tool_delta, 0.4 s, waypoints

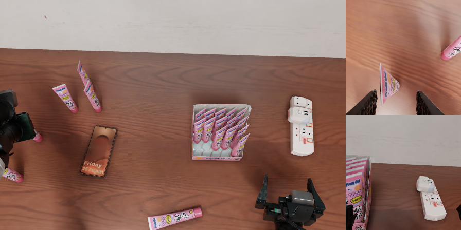R 270 682 157, 16 6 98, 98 -15 -15, 96. L -424 714 331, -18 75 64, 97 1 26, 34. Camera 878, 0 90 44, 100 0 0

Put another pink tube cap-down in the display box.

R500500500500500500500 L515490496502504498501
